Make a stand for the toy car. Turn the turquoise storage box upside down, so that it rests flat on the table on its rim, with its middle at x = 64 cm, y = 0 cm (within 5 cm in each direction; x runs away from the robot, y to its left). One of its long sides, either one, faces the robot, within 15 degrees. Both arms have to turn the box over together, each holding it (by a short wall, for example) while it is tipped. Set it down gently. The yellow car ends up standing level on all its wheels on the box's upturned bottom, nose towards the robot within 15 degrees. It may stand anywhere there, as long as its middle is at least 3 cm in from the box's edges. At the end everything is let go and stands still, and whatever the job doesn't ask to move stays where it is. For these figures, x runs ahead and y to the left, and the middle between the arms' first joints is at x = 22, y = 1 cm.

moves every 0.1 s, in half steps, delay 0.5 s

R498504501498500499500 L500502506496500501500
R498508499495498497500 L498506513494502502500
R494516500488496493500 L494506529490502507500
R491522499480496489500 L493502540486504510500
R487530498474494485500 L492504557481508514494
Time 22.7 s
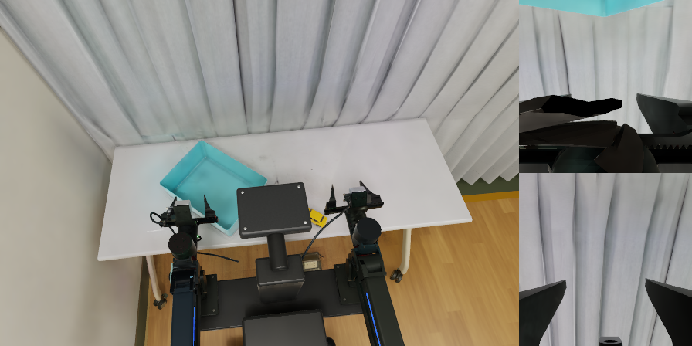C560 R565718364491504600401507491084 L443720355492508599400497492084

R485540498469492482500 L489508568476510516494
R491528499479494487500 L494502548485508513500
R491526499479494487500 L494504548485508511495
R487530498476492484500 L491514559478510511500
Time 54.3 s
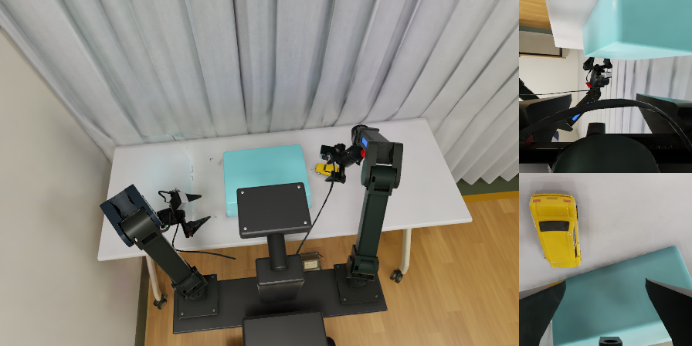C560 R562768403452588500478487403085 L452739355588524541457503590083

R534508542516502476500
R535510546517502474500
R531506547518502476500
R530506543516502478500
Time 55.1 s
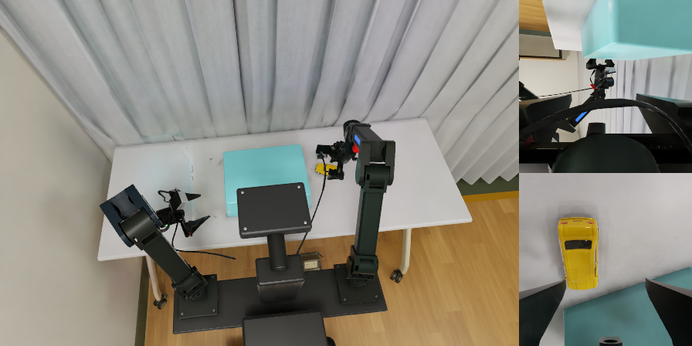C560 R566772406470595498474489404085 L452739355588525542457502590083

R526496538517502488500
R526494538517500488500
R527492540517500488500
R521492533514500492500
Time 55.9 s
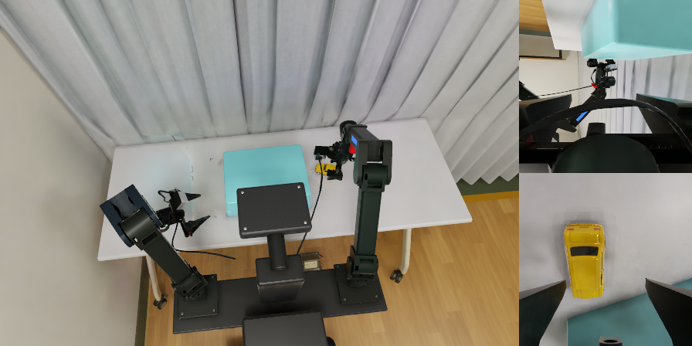C560 R567774409477597501472495404085 L452739355588525542457502590083

hold
hold
hold
R498504501
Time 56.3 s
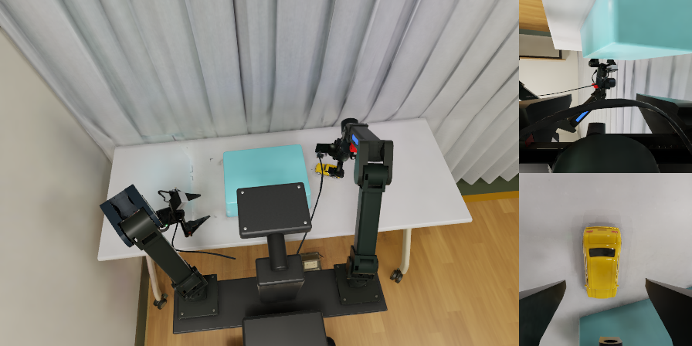C560 R569773411479598505472499404085 L452739355588525542457502590083

R498508501
R494518500
R489530497
R486542494
R484548495
R484544496
R486540496
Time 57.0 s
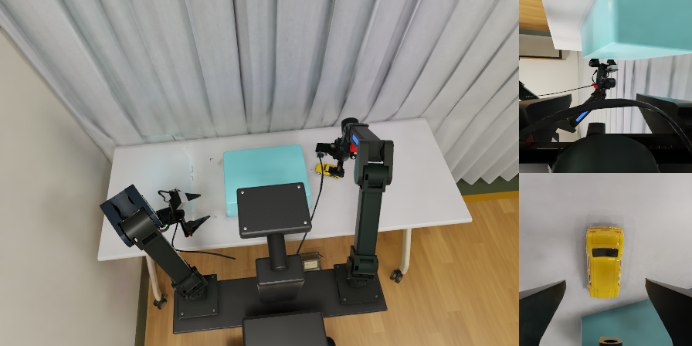C560 R569774412479598506472500404085 L452739355588525542457502590083

R491530497498504501460
R493522496498504501460
R494514495498502501460
R496512495496502499460
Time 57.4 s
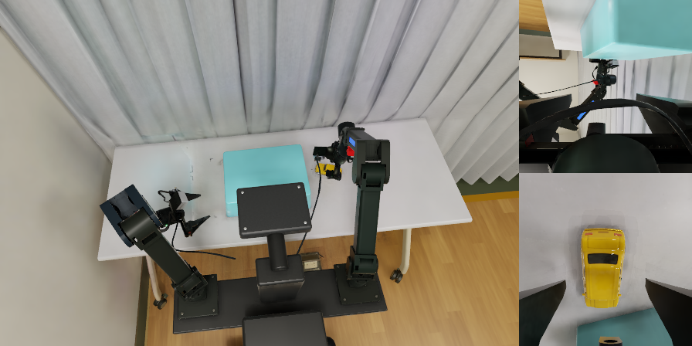C560 R567781411479598506473500404085 L452739355588525542457502590083

R496510489494500500460
R496510489496502499460
R496510489496502499460
R497510490
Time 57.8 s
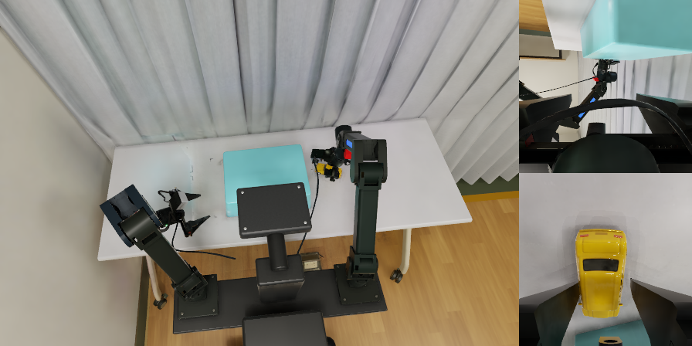C560 R566783412479598507472501404048 L452739355588525542457502590083

R496500489494500502490
R496490489
R492468488496492499490
R486446488496486499490
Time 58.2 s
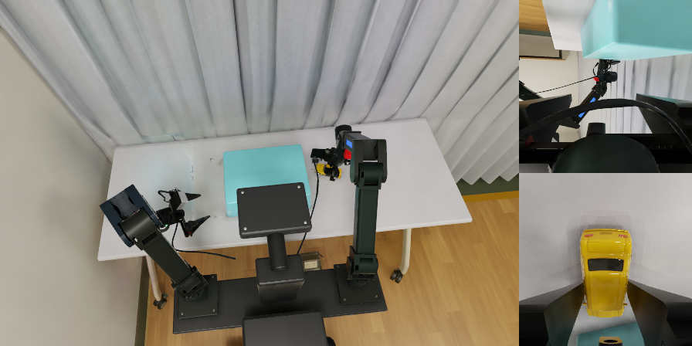C560 R566784412480598508472502404043 L452739355588525542457502590083

R480416496502476499490
R478398503506470498490
R476394497504464499490
R475396493503460497490
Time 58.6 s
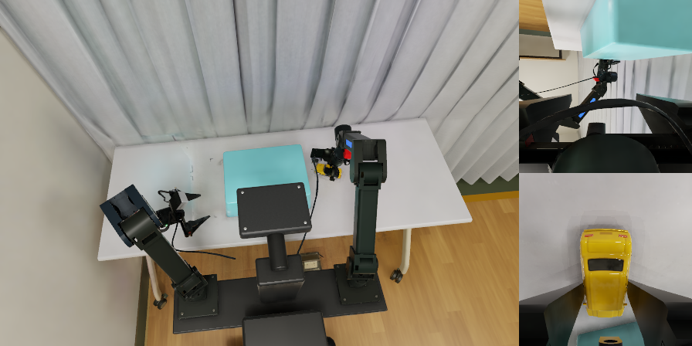C560 R566783412480598506472500404043 L452739355588525542457502590083

R476410491501464498490
R479422494501470498490
R486446494502478499490
R493462496502484499490
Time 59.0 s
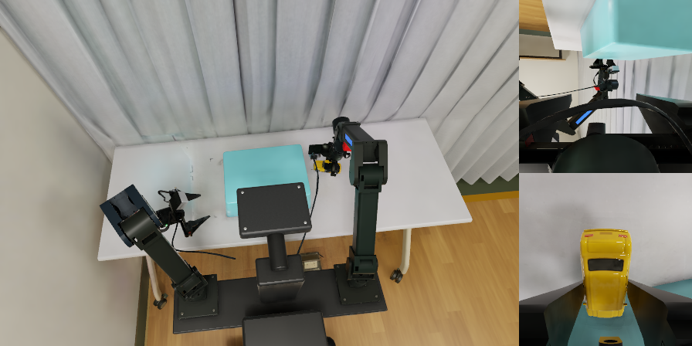C560 R562769410481598502485499401043 L452739355588525542457502590083

R498476501502490499490
R497484503504494501490
R497490503
R497490505
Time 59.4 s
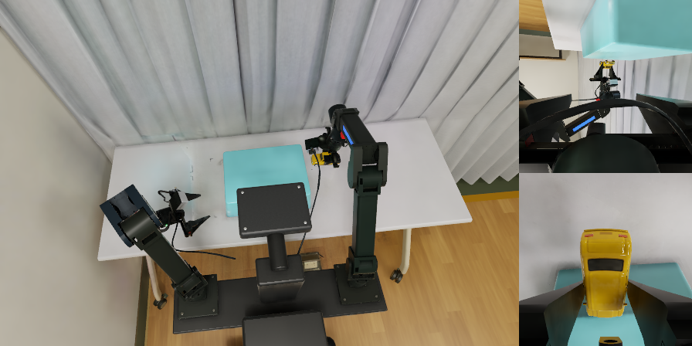C560 R557754408482598498506499400043 L452739355588525542457502590083

R498490507
R498490507
R498492507
R499494502
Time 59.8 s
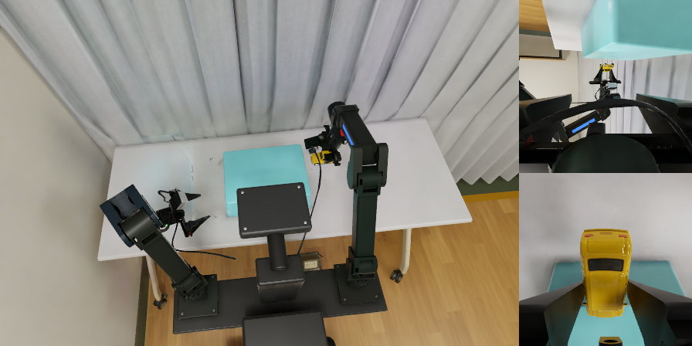C560 R557752408483598497509499400043 L452739355588525542457502590083

R499496502
hold
hold
hold
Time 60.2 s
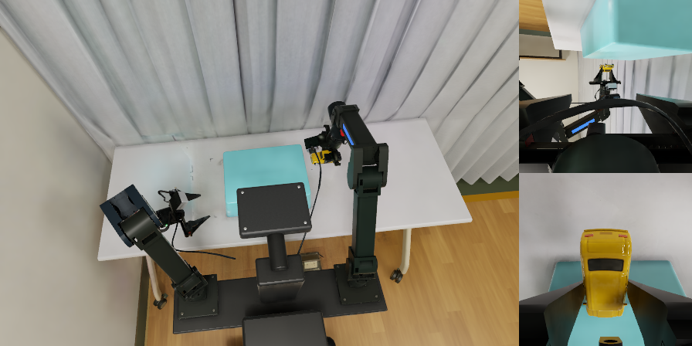C560 R557752408483598498510500400043 L452739355588525542457502590083

R496500499500496500490
R493500498500492500490
R486502494499482498490
R481502491499474498490
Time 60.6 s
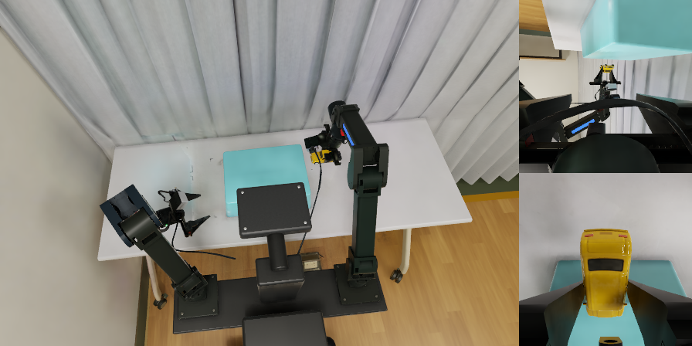C560 R557751408482598499510501401043 L452739355588525542457502590083

R473502487497464497490
R473504485496458495490
R474508483496454495490
R476508482496454495490
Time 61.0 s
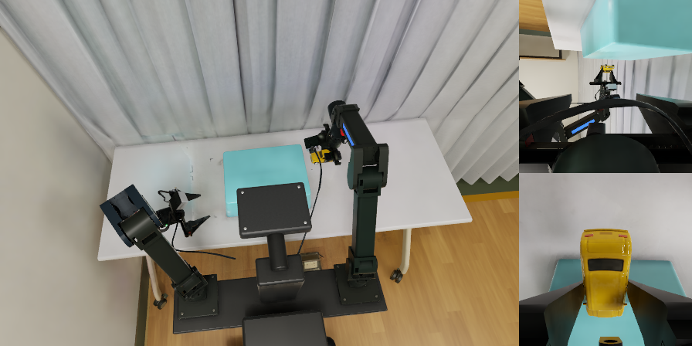C560 R556751409482598499515502401043 L452739355588525542457502590083

R474506483496454495490
R474506483496454495490
R475508480494454495490
R476508482494454495490
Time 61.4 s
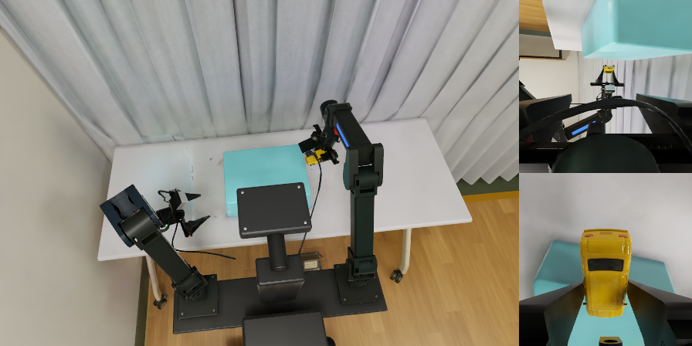C560 R550750407483599495539502408043 L452739355588525542457502590083

R475508480494454495490
R477508480494454495490
R477508480494454495490
R478508482494454495490
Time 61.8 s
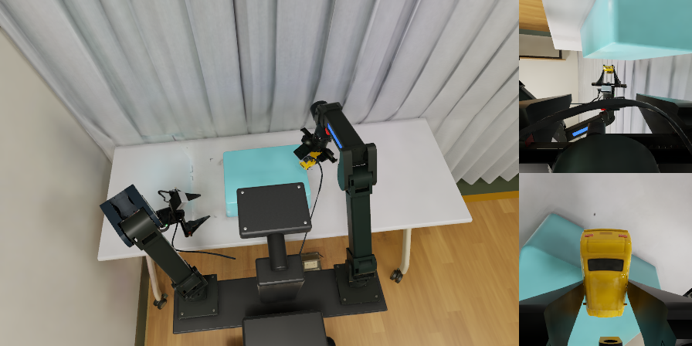C560 R544750405486599491563502423043 L452739355588525542457502590083

R478506482494454495490
R478506482494454495490
R477506480493454496490
R479508479493454496490
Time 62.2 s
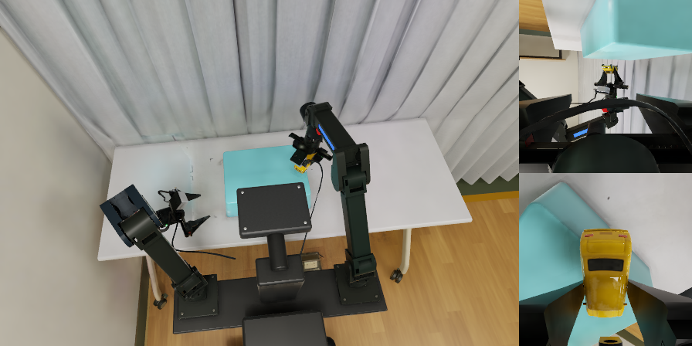C560 R539750404489599487581501441043 L452739355588525542457502590083

R479508479493454496490
R479506479493454496490
R482514481493458496490
R488522481492462494490
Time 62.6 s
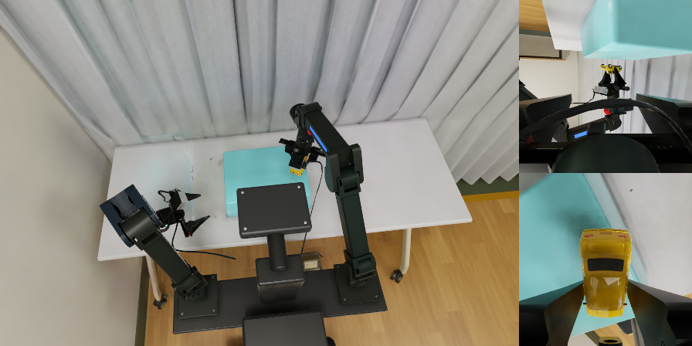C560 R533750402493599485594502466043 L452739355588525542457502590083

R498520486492476494490
R503520489494486494490
R508520491494492494490
R506524492496492493490
